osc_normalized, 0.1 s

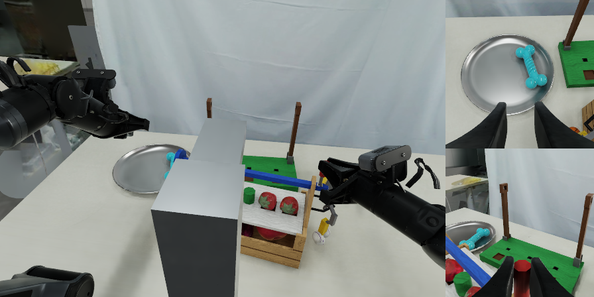R 274 -134 246, 77 63 -10, 63 -77 -7, 12. L 290 293 267, 74 4 -67, 5 -100 0, 22. Camera -176 -22 566, 81 17 -56, 20 -98 0

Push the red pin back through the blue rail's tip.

[0.001, 0.000, -0.010, 0.000, 0.000, 0.000, 1.00, 0.000, 0.000, 0.000, 0.000, 0.000, 0.000, 0.55]
